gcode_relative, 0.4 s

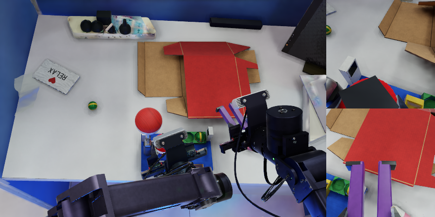R 290 -219 187, 66 24 -71, 34 -94 0, 41. L 270 -44 90, 84 34 -43, 37 -93 -1, 51. Camera 6 4 868, 43 -5 -90, -1 -100 5

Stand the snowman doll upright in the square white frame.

T1 G91 G1 X-0.2 Y-0.5 Z-0.5 A-0.1 B-0.1 C-0.1 S23.6
T2 G91 G1 X-1.0 Y-0.9 Z-4.7 A0.0 B0.0 C0.0 S35.3
